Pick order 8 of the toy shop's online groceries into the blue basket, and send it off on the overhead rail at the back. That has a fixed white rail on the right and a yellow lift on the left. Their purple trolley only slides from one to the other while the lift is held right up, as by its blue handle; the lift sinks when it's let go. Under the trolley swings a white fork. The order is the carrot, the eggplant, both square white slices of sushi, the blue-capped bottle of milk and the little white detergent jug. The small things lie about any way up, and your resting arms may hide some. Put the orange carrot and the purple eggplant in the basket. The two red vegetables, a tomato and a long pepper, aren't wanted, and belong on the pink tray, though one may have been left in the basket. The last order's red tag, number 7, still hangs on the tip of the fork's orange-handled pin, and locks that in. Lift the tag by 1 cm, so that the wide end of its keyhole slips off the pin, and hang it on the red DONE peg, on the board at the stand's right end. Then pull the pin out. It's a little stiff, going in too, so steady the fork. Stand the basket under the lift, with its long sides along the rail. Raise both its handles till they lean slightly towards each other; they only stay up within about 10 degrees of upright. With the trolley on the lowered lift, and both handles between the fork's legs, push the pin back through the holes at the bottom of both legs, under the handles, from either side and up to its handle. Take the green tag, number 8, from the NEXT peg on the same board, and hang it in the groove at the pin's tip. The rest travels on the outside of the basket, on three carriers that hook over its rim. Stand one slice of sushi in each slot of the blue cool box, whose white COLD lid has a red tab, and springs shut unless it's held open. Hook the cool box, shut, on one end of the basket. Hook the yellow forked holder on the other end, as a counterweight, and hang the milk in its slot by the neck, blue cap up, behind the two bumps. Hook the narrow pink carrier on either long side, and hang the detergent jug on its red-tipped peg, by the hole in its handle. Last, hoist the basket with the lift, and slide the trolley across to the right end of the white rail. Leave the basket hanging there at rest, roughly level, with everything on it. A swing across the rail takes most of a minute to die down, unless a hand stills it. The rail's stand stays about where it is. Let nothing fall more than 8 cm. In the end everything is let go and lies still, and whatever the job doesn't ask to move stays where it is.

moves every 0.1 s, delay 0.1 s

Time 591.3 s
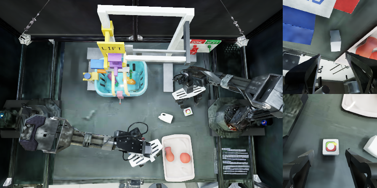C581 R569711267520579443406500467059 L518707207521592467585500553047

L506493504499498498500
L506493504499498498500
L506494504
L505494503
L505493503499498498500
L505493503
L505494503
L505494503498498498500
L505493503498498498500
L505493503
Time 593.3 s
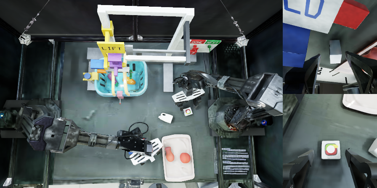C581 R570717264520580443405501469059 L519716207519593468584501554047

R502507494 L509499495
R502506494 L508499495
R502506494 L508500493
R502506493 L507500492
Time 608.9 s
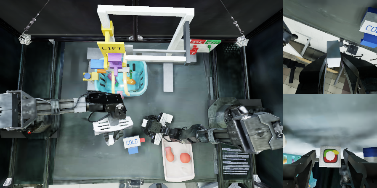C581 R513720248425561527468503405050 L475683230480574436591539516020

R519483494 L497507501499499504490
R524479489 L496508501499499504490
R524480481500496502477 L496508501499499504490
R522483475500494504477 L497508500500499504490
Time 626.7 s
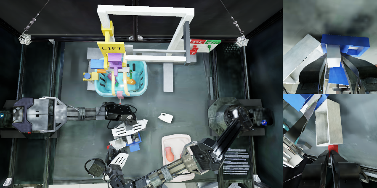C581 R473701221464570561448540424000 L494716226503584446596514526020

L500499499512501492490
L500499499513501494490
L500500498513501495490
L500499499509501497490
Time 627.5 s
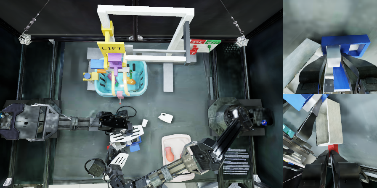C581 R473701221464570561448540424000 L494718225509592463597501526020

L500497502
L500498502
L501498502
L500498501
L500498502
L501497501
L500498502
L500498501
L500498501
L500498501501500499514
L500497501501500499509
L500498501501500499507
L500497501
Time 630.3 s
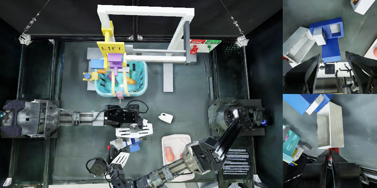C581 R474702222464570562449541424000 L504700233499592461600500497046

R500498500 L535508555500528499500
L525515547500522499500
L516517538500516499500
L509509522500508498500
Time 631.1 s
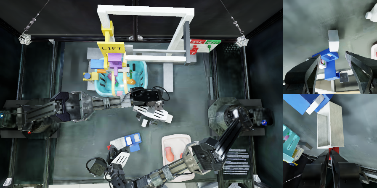C581 R474701222464570562449540424000 L514707251486591462594500466046

L504495505
L504495505
L504495505
L504495505
L503495505
L503494504
L503495504
L503494504
L503494504
L503494504
L503495504
L504503500500498498500
L504509496500497499500
L502513495500496499500
L500513494
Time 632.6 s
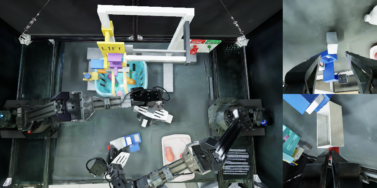C581 R474701222464570562448540424000 L514710250487591461595500468046

L500510494
L501507495
L501506496
L501505497
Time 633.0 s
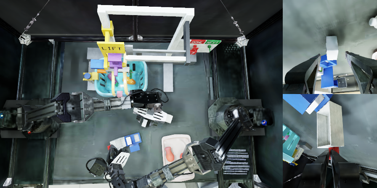C581 R474701222464570562448540424000 L514714248488591461595499469046

L499505497
L499506497
L500505497
L501502498
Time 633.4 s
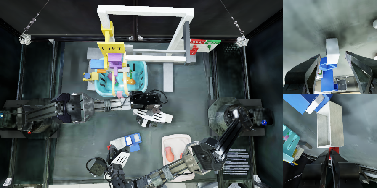C581 R474701222464570562448540424000 L514717247488591461595499470046

hold
L501499501501500500460
L501499501500500500460
L501498501500500499466
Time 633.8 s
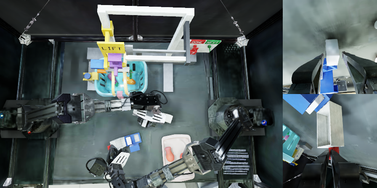C581 R474701222464570562448540424000 L513717246488591461595500470020

L502497501501500499480
L501497501501500499480
L501497501501500499480
L502496501
L501497501
L502496501
L501497501
L502496501
L501497500
L502497501
L501497501
L501496500
L501497500
L502496501
L501497501
L501497501
L501490499
L500482496
L497470488500499499490
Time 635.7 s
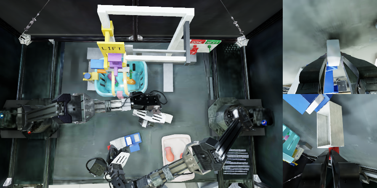C581 R474701222464570562448540424000 L513717246487591461595501470020

L494459479
L490458473497491504490
L487464471494483510490
L485475476491477515490
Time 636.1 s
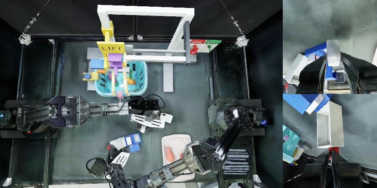C581 R474701222464570562448540424000 L509709237484588456598508480020

L485481481489475516490
L490489485489474517490
L495495489489473517490
L501500496490475515490
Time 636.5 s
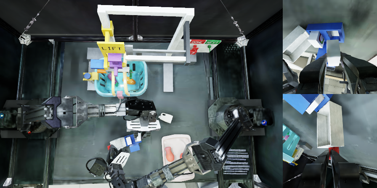C581 R474701222464570562448540424000 L504707229480577440595530508020

L503504499491478513490
L503503502495486508490
L502503503498493504490
L501500502
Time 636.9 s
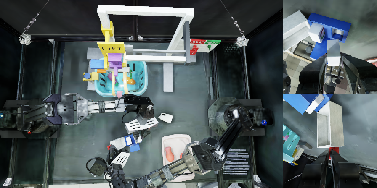C581 R474701222464570562448540424000 L505708228484571431589541522020

L500500503
L500499503
L501500503
L501499504
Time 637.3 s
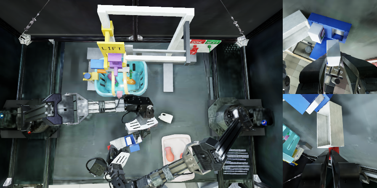C581 R474701222464570562448540424000 L505709228484571431588541522020

L501499504
L500499503
L501499504
L501499504
L501499504
L501498503
L501499503
L502498504
L501501505
L500504505
L500506507500500500490
L500508506
L500508506
L502505505
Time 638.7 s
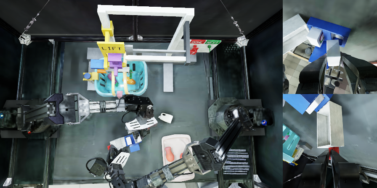C581 R474701222464570562448540424000 L504711228483570431588542521020

L502503505
L501501505
L502500505
L501499505
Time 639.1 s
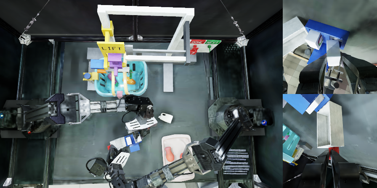C581 R474701222464570562448540424000 L505712229483570431588542521020

L501499505
L501499505
L501499505
L501499505
L501499505
L501499505
L501499506
L501499505
L501499505
L501499505
L501499505
L501499505
L501499505
L501499505
L501499505
L501499504
L501499503
L501499503
L501499503
L500499503
L500499503
L500500503
L501499503
L501499502
L501499502
hold
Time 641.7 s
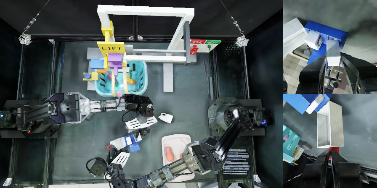C581 R474701222464570562448540424000 L505712229484570431588542522020

L500499502
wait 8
L503498502501499500490
L504499503502500501490
L505499504503500500490
L507499505503500499490
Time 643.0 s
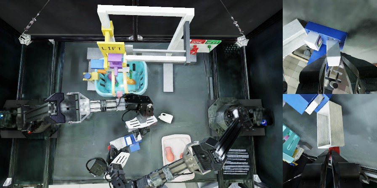C581 R474701222464570562448540424000 L505712231483572432588542522020

L504501502504500495490
L502501501505500491490
L501500499506501487490
L499497497507501486490
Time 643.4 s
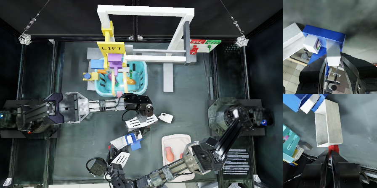C581 R474701222464570562448540424000 L506714232489576436591534525020

L498496496507501486490
L498497494507501486490
L499498493509502488490
L499500493510502489490
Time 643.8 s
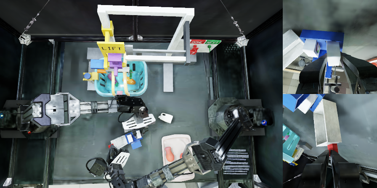C581 R474701222464570562448540424000 L505714232500582442594519527020

L498501492512503491490
L498502492513503492490
L498503492514502494490
L499504491514502496490
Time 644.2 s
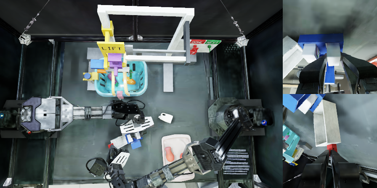C581 R474701222464570562448540424000 L504716232507590456596505527020

L500501492509502498490
L500498493505502499490
L500498495
L500498495
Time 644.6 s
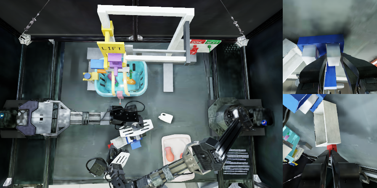C581 R474701222464570562448540424000 L504716231508593463596502527020

L500498495
L501498495
L500498495
L500498495
L500498495
L501498495
L500498495
L500499496
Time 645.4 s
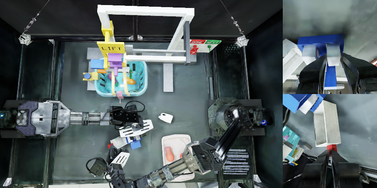C581 R474701222464570562448540424000 L504716231508593464596502527020

L500499495
L501498495
L501498496
L500498495
L500499495
L501498496
L501498496500501499514
L500499495500501499509
L501498495500501499507
L500498496
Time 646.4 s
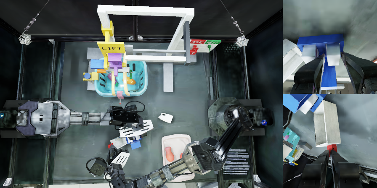C581 R474701222464570562448540424000 L504716231508593464596502527029

L500498496
L500498497
L500498496
L500498497
L499499496
L500498497
L500491498
L500483500
L498469502
L497459505
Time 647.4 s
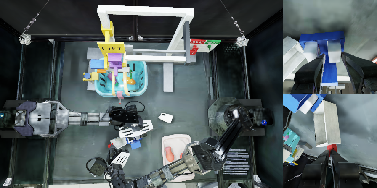C581 R474701222464570562448540424000 L503713230507593464597503526029

L482454511501497498530
L466455516502495498530
L458467517502494499519
L459477515502494500500
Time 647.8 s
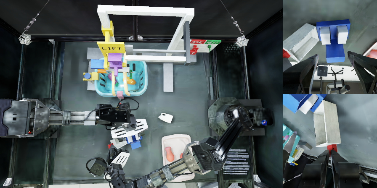C581 R474701222464570562448540424000 L493697233510593466596500529058

L461485513502495501500
L473490510502496501500
L472494509502496501500
L467495509502496501500
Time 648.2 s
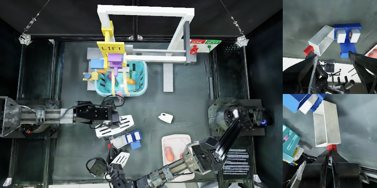C581 R474701222464570562448540424000 L482692236511594468594500534058

L462494510502496500500
L471496509501496501500
L471500509501496501500
L470502508501496501500
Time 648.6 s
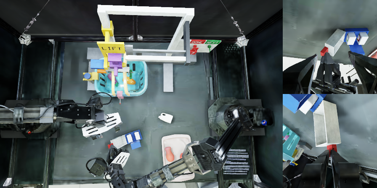C581 R474701222464570562448540424000 L471689238513594470593499537058

L469503508501496502500
L475504507501497502500
L482504506501497502500
L485505504501497502500
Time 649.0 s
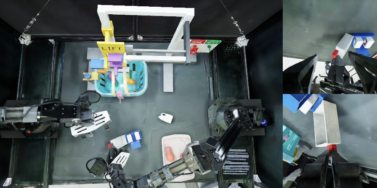C581 R474701222464570561448540424000 L461688240514595472592498540058

L487506504
L488506504
L490506504
L492506504
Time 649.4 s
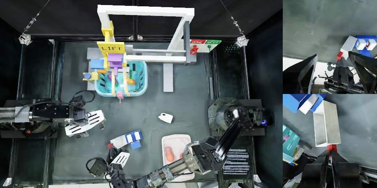C581 R474701222464570561448540424000 L456688240515595472591498541058

L492506503501498502500
L492507503501498502500
L493507502
L496506502
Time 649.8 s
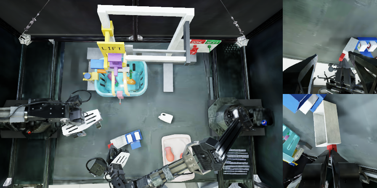C581 R474701222464570562448540424000 L454689241516595473591497542058

L499505501
L500506501
L500506501
L500506501
L500506501
L500506502
L500506501
L500506501
L500506501
L500506501
L500506501
L500505501
R506496502499497503500 L500506501
R512493505498494505500 L500506501
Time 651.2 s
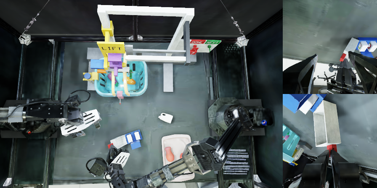C581 R475702222463570561449540424000 L453689241516595473591497542058

R518488508497491509500 L501505502
R522487508496489510500 L500506501
R527490508496486511500 L500506501
R531493509495486512500 L500506501500499503500
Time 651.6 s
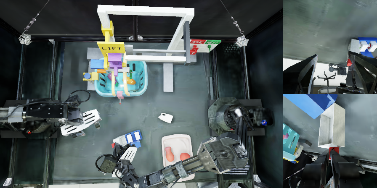C581 R482697225448567552454530416000 L453689241516595473591497542058

R534499508495485513500 L500506502
R535505508496484512500 L500506501
R534512509497484511500 L500506501
R534517509497484511500 L501505502
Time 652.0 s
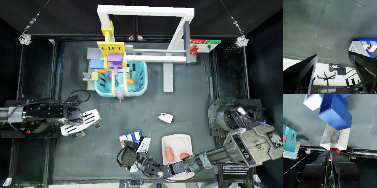C581 R493696228429560537465515408000 L453689241516595473590497542058

R532522509498484511500 L500506501
R530525511498484510500 L500506501
R527528509499485509500 L500506501
R526529508500486508500 L500506501
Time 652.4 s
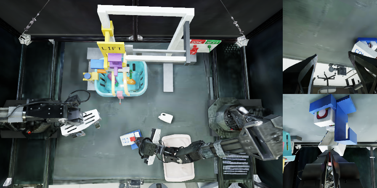C581 R503701231415549520479503402000 L453689241516595473590497542058

R529516504502491504500 L500506501
R533505500504495500500 L500506501
R530494498513498497500 L501505501
R527491495523499495500 L500506501
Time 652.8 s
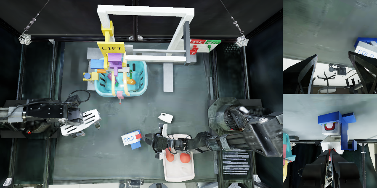C581 R511701232412544515486507401000 L453689241516595473590497542058

R518493497529501491500 L500506501
R511497499531503488500 L500506501
R503497500530505484500 L500506501
R501497499528506481500 L501505502
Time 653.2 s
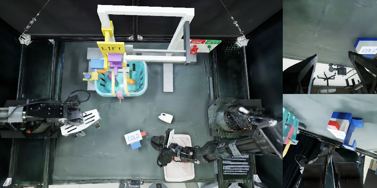C581 R515695232416545532490545411000 L453689241516595473590497542058

R500501498524506476540 L500506501
R500503498521507473540 L501506501
R499505498515506469540 L501505501
R499506496511504466530 L500506501
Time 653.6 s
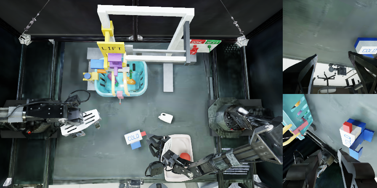C581 R515692232433555550504570429042 L453689241516595473590497542058

R499507496505502465517 L500506501
R497507498500501465507 L500506501
R496508498495498465500 L501505501
R496509498491495465500 L500506501
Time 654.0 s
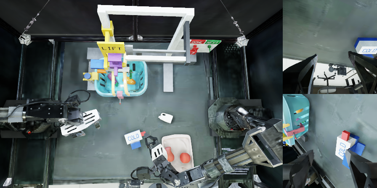C581 R514691231459575552535565433059 L453689241516595473590497542058

R495508496487492468500 L500506501
R495509496485490470500 L500506501
R494509494482487473500 L501506501
R494509494480485475500 L500506501
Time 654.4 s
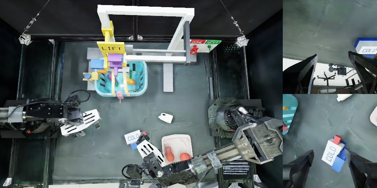C581 R512691230484592535564537433059 L453689241516595473590497542058

R493509494477483478500 L501506501
R493509494476482481500 L501505502
R493510493474481484500 L500506501
R493509493473481486500 L500506501
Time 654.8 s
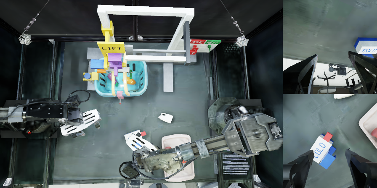C581 R510691229502600508584503446059 L453689241516595473590497542058

R492509492472481489500 L500506501
R492509493471481491500 L501505502
R491509492470480495500 L501506501
R491509493470480497500 L501506501
